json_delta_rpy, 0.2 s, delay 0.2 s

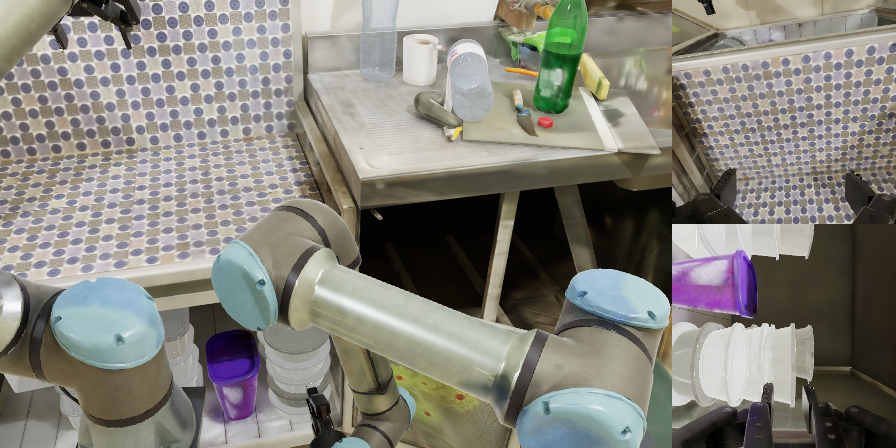R 302 68 245, 97 23 -3, 3 1 100, 27. L 368 369 953, 47 -1 -88, -2 100 -2, 88. Camera -562 66 1242, 83 -4 -55, -5 -100 0

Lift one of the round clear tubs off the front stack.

{"right": {"position": {"x": -0.3, "y": -0.7, "z": -4.0}, "rotation": {"roll": 0.1, "pitch": -0.4, "yaw": -0.1}, "grip": 0.31}}
